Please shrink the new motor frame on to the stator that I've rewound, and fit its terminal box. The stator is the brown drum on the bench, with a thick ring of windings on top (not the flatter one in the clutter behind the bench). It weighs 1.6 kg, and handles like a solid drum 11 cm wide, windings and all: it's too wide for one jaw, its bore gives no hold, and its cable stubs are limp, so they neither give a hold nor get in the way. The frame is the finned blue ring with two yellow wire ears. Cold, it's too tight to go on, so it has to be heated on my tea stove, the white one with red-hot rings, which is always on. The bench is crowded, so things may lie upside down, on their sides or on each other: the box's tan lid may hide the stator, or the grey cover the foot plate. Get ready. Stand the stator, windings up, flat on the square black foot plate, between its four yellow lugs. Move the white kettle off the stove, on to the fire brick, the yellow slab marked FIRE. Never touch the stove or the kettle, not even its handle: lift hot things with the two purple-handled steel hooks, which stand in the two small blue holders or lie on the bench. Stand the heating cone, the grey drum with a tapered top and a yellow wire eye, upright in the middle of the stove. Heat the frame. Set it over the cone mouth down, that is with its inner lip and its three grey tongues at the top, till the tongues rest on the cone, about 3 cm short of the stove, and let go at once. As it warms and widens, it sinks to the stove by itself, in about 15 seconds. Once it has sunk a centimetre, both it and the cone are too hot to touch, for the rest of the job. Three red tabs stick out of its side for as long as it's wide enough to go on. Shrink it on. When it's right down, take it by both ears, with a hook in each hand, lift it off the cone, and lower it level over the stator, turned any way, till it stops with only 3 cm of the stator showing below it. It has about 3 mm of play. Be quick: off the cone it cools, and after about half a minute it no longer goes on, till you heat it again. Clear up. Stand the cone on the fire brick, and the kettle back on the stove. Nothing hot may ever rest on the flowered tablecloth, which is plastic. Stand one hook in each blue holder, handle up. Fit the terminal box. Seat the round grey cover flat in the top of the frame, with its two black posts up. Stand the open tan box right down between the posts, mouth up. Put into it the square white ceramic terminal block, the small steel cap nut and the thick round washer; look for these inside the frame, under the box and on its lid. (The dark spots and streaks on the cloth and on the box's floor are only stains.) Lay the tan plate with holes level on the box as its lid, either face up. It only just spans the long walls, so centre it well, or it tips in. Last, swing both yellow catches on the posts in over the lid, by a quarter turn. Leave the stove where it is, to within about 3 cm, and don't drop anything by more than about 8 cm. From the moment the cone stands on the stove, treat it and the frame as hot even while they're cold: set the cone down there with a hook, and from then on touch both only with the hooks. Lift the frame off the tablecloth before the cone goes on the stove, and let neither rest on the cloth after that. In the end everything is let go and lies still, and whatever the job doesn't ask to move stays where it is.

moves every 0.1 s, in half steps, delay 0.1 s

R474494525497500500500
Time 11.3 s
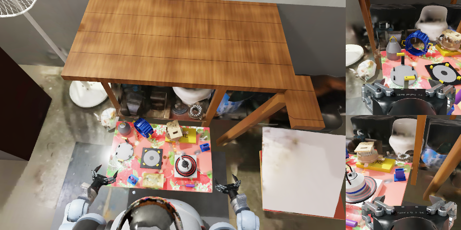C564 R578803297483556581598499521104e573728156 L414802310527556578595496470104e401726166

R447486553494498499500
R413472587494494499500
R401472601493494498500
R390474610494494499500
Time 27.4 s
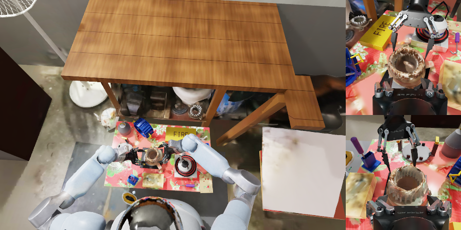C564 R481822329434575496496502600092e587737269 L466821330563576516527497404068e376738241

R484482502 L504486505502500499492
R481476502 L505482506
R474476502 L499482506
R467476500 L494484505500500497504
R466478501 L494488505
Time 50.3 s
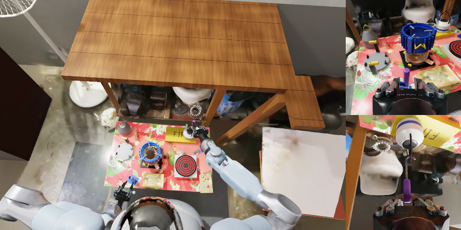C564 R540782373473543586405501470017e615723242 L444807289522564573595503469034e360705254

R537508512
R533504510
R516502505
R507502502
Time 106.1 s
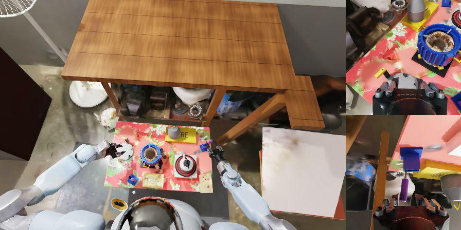C564 R568810352477544587403501474039e615728217 L430812343545584530547506412039e359706248

L460504596493566508500
L462508582492566503500
L466508577491566502500
L477520555494542502500
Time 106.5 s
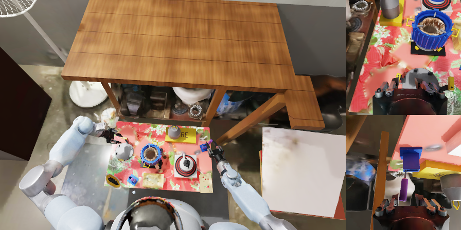C564 R568810352477544587403501474039e615728217 L426814357550586499496501400039e373716271

L492528536497518502500
L489524506498506504500
L496508501
L494500502
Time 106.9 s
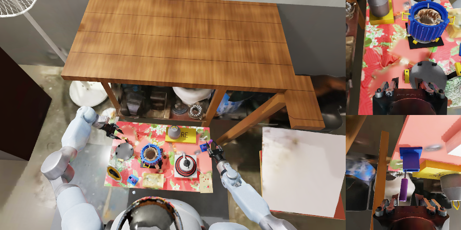C564 R568810352477544587403501474039e615728217 L425818363549587490481499402039e386719285

L496500501
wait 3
L505516496
L514532492
L523546487
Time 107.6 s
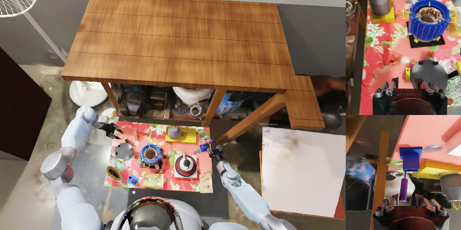C564 R568810352477544587403501474039e615728217 L425819363548587491482500402039e386719285

L529550488
L528548491
L527548489
L520536493
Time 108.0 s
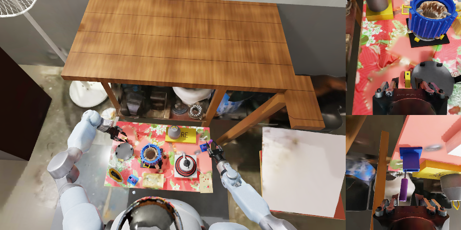C564 R568810352477544587403501474039e615728217 L430828362548587491481500402039e390723286

L512522493
L505510496499502498461
L502504496499502498461e503494508
L503502498498500501472e499494506
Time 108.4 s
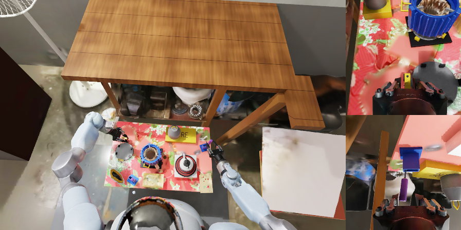C564 R568810352477544587403501474039e615728217 L432831361549587490481499402022e393724287

L500500500500500503485
L500500500500500500484
L500500500500500500484
R504482489 L500476500
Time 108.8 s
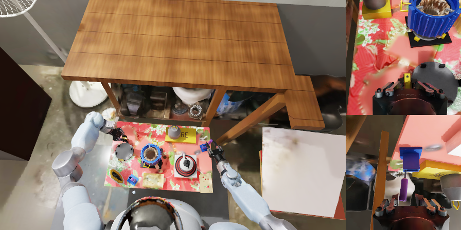C564 R568810352477544587403501474039e616727217 L432832361548587490481499402016e392723287

R507462480 L502454499
R499438463498496497500 L510414493
R483424452495490494500 L523386484502498499490
R438424439489474486540 L534372476501494502490
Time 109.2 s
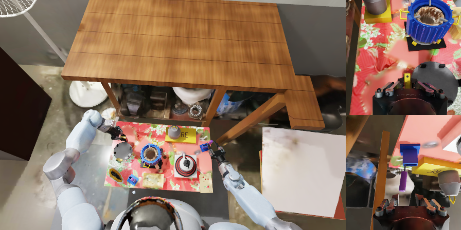C564 R568802347477546586404502473039e620719215 L432821360547588490483498402016e385719283

R402432429483462481540 L541372468501492502490
R380448423483456481540 L553382454499476506490
R376462421483452481534 L556392444497458512490
R377486418484450482523 L558422440498446514490
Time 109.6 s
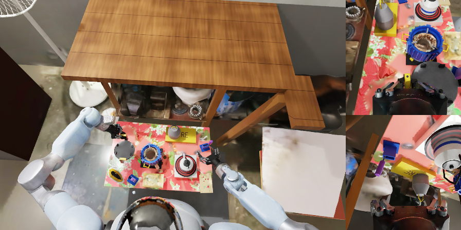C564 R550791333463560571415510448086e626706216 L437798354544590497501496400016e371709274

R380494423485450484512 L555444447500438513490
R382516422483450485500 L541468448500434510490
R427506458492470493500 L513486465500464510490
R431514457492472493500 L499492466498444514490e506332541
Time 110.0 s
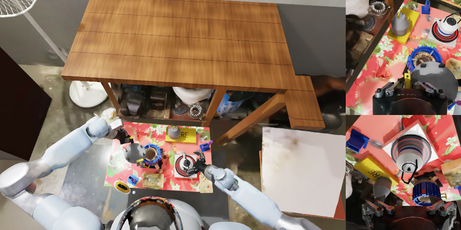C564 R527792318450572549439511422103e625710221 L448788346538592511537496407016e363694269

R415540439490458490500 L492498463499424516490e512370531
R388550427488452494500 L500502457499414516490e514428525
R407574435488456494500 L501512449501408512490e513476520
R414588440489460496500 L504520444503404508490e518510529
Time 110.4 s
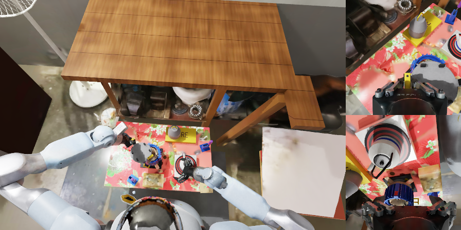C564 R508800306443577528465509407103e619720229 L449786344528592526570499429016e364678274

R426604446489464496500e458542583 L506532440505402504490
R431610447490466497500e454534588 L510542437507402500490e536562550
R456590473495478496500 L515548438509410495490e548580556
R471566489496490495500 L525548448510426493490
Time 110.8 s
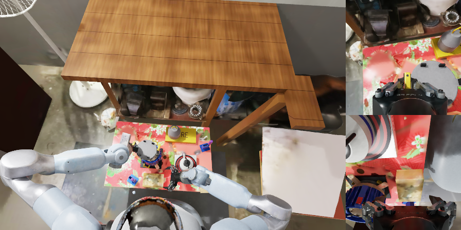C564 R491818295439579509490503401103e611729243 L449791338505589545599502484016e369684281

R490532500e488498534 L521548469506458495490
R499512498e501482534 L515552483502482496490
R509504505 L500532497502492499490
R508504501 L500514497
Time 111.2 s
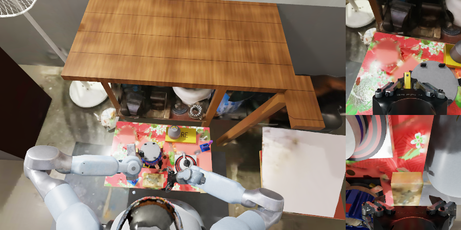C564 R487824295440580506493502400103e607730250 L452800332495587549599499513016e377695288

R506504501
R506504501
R504502499
hold
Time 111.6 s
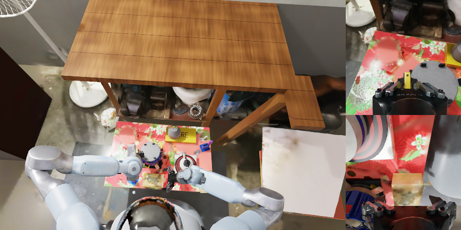C564 R488824295440580506493502400103e607730250 L452801332494587549599499513016e377696288

hold
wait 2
L502508496497500500490
L503514490496500498490
L504518492
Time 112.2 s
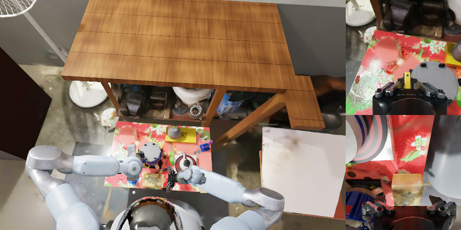C564 R488824295440580506493502400103e608730250 L452802331495587548599499513016e378697288

L502518496
L500514500
L500510500
L500506500500500500526
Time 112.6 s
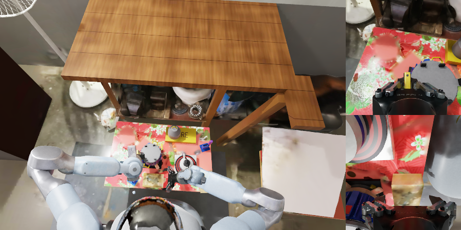C564 R488824295440580506493502400103e608730250 L453805331495588548599498513016e378698289

L502504499500500500526
L502502499500500500523
L499502498500500500507
hold
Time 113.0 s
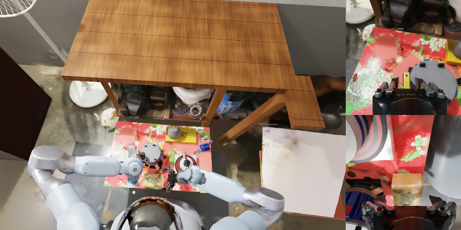C564 R488824295440580506493502400103e608730250 L453805331495588548599498513041e378698289

hold
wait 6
R492516499 L501480489
R484530495 L503462478
R475538497 L505442474503516500500
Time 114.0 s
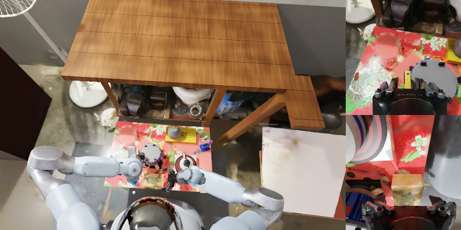C564 R488826294440580506493502400103e607730251 L452803329495588548599499514041e377697287

R473540501e475504542 L504432472507532500500
R471540505e472500552 L497446477511552501540
R476540508 L495464481514566502540
R482528509 L488476484518568504540e427460389
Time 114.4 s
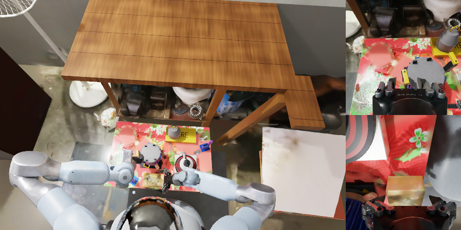C564 R482834294440580506493502400103e602732257 L453792326509584553599499484062e368689278

R489516506e486492531 L486478485521566504532e435470383
R497508502e494482535 L489482483525562506521
R499502506 L489482486528560506511
R499500506501500502460 L492482486532560506500
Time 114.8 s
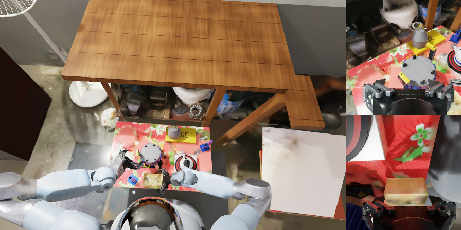C564 R480837294440580506493502400103e599732262 L453787324535575556579509439102e356682257

R496498505501500502460 L490482493535558506500
R500478503500500500460e506476524 L493484490538556506500
R500456503500500500460e514464527 L495482494542554505500
R502420503496502505460 L498484491546552505500
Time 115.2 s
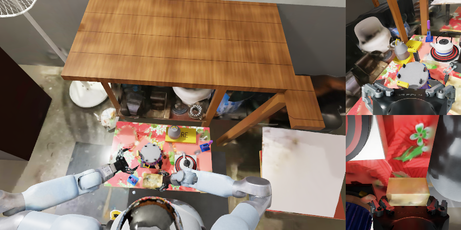C564 R480835294440580506492501400081e600729263 L455782321558561555545532417103e353679243

R508398497492506509460 L498484491549550505500
R514380499482512519490 L500486490551546504500
R517372499474518525490 L501486492554542501500
R524376512462524529490 L509486488556542500500
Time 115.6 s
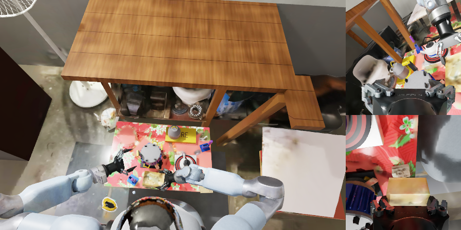C564 R483815293434575501486489402081e609720261 L457776319576542550514564424103e352679242

R519376518454524535490 L510488487557540499500e507526535
R518390534450524536490 L513486487559536498500e509532538
R521406540447524533490 L513486487559534495500
R514416545445520530490 L519484488564530494500
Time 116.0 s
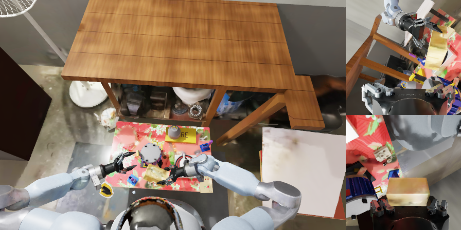C564 R487792294417555489478450416081e616713255 L461771314590521539498590457103e354684249

R508418547442518530490 L518484491565526493500
R497422552439514529490 L525484486565524490500
R493428553439510529490 L527482486569522488500
R492444549454508523490 L524488489554516488500e521548527
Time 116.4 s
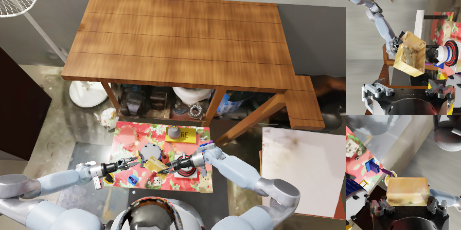C564 R487776300406528479486415450081e615714256 L465766310596499526500600505103e358691259

R495462539467506516490 L518492494540510492500e514540512
R499478521483502508490 L507496500519504495500
R500492513e498490514 L506496501506502498500
R500496507e502488509
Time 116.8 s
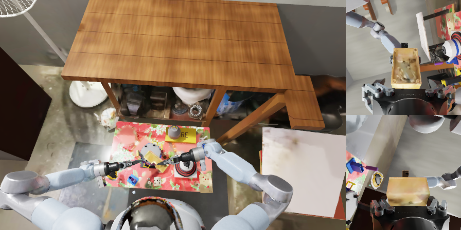C564 R486770305404514478493405469081e611717260 L468765308598489519506596527103e361698263

L503496500
hold
R501498504
R500498503
hold
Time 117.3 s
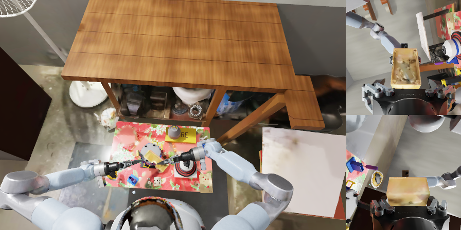C564 R486770305404514478493405469081e611716261 L468765308598489519506596527103e361698263

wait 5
L515498503
L532496506
L549492511
L554492511
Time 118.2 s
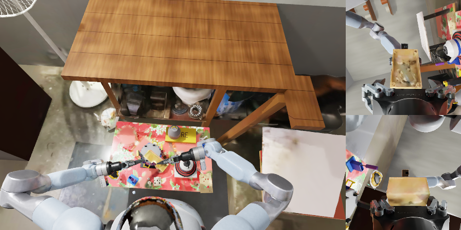C564 R485769306404514478493405469081e611716261 L472765309598489518506596528103e362699265

L554490511
L553492510
L540492509
L530494507e507516502
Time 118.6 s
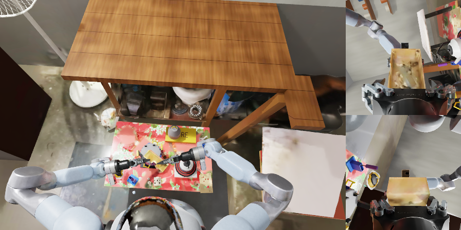C564 R485769306404514478493405469081e611716261 L482763311598489518506596528103e364701268

L515498506e502512496
L506500501
L500504500499500498460
L500504500499500498460
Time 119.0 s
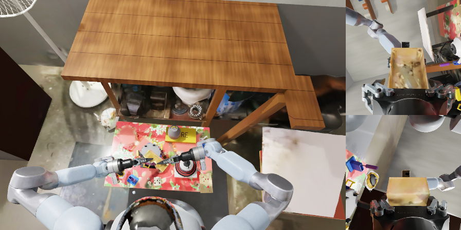C564 R485769306404514478493405469081e611716261 L485762312598488518507596528099e365702268

L498504501498500501460
L498502501498500501460
L498502501500500500460
L498502501500500500460
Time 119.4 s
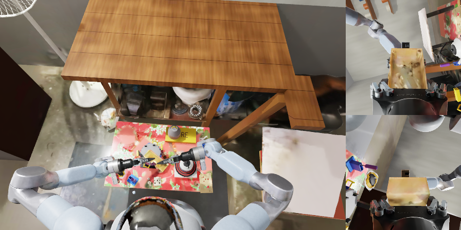C564 R485769306403514478493405469081e611716261 L486762312598488518507596528081e365703269

hold
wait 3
R500500500500500500523
R500500500500500500523
R500500500500500500521
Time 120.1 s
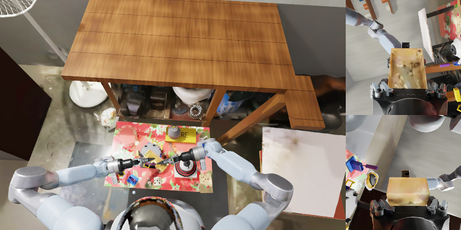C564 R485769305404514478493405469089e611716261 L485763312598488518507596528081e365703269

R501498502500500500507
hold
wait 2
R530496507
R558492513
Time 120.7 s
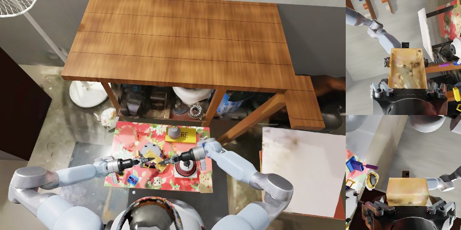C564 R486769305404514477494405468103e612715261 L485763312598488518507596528081e365703269

R592496525
R608494525499504498500e528448491
R587518514502524483500e549438449 L495506506482500506490
R556540497507542470500 L491514512463500511490
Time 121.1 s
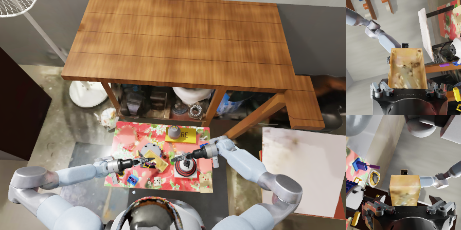C564 R504768310403516482490406469103e617708257 L485763312598489518506597525081e365702268

R522542463506546468500 L486516521448500517490
R503538458504546469500 L486518521437500520490
R496536455505546471500 L484514525436496522490
R496536455505548471500 L487516523436494522490
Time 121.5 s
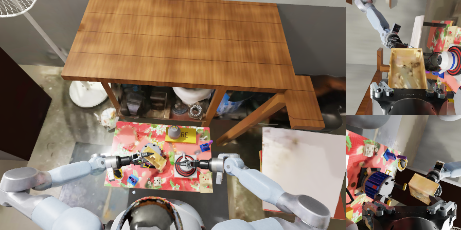C564 R512778308410540518456414473103e627697238 L482768317597510520493598484081e361695265

R494530456503538478500 L487514523437490520490e488474481
R488518461502526486500 L486514521437488520490e491480485
R493510480501512494500 L486512524439484519490
R493504485 L487510525442480520490
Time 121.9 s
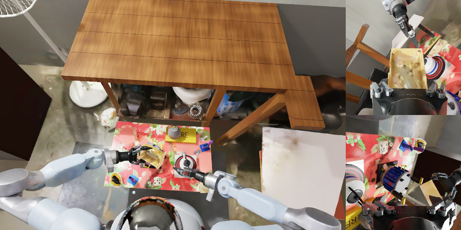C564 R513784303425552541438423484103e629692229 L479774323592535518483577439081e359690263

L485514527443476524490
L486516524443474524490
L488514524444472523490
L490516523446470524490
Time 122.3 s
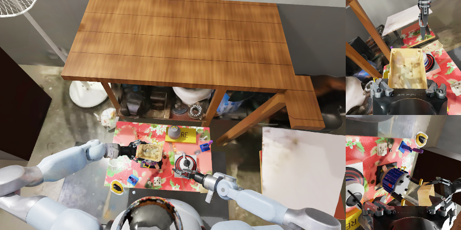C564 R512784302425552541438423485103e629692229 L475780328581557515488540409081e360686265

L490516526448466525490e512506526
L489514529453464524490e515510529
L493522520468474517490
L498528514483486511490
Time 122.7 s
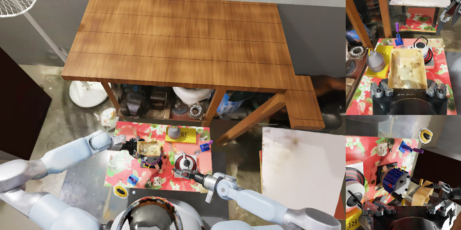C564 R512784302425552541438423485103e629692229 L471785333566574509509504400081e362686270

L499518508492494503490
L501506504
hold
hold
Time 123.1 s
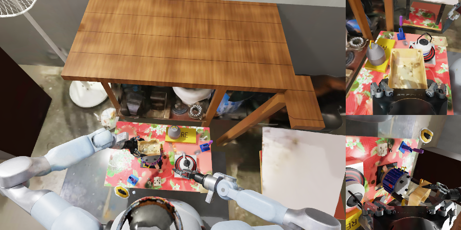C564 R512784302425552541438423485103e629692229 L470788334563577508513499401081e364687273

hold
R480530493493500480465 L506504498
R460562488486500463465 L509506498500504500490
R421572480482496451473 L506514501
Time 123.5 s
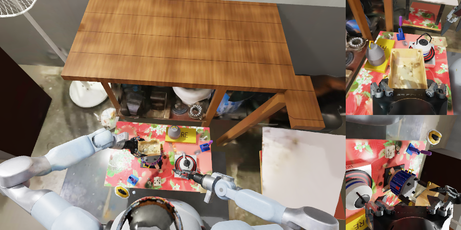C564 R512790301432562539430430489086e627696233 L471788334564577507513499401081e364687273

R416592476476496440492 L501522502
R405600472473494435500e370658658 L499528498
R408606475473494432500e321660661 L499528498
R411612480472496431500e278638651 L500538500
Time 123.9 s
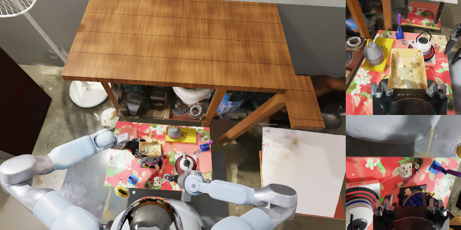C564 R499809295464590524407464496068e610719257 L472792334564577506512499401081e365689275

R411612480469496433500e252598630 L498548501
R450590498481498456500 L499550498
R484566515494500479500 L499544498
R510538510497502490500 L500536500e507524502
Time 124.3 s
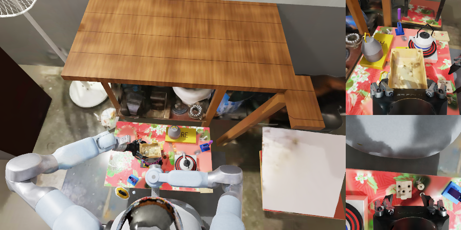C564 R484827292499600508400499496068e573737278 L472801334564577506512499401081e367692277

R497510500e486482524 L500532500e506522501
Re495474529 L500522500
R499496508 L500516500
R498498504 L500508500500500500520
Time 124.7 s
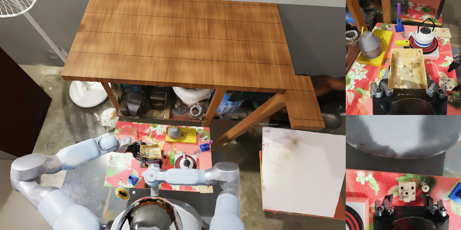C564 R485831292502600506400502497068e570736281 L472806334564577506512498401081e369695278

L501504502500500500520
L500502500500500500518
L500500500500500500506
hold
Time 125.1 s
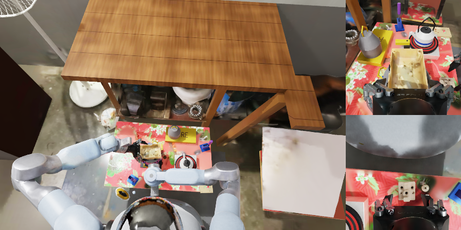C564 R485830292502600507400502497068e570736282 L472807334564577506512498401099e369696278

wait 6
R499524498500502500500 L490490500
R499548498500506500500 L480478497
R504544495 L469464499
R505524496 L466458498
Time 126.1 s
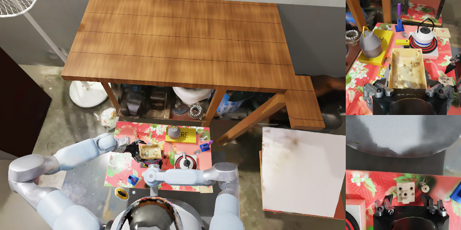C564 R484835292502600507400502499068e569737281 L469804333564577506512498401100e367694276

R500508500e497490512 L464454500
R500504500e497486515 L464452500
R502500503502500499460 L462454496501498502460
R501500502502500499460 L461456495501496502460
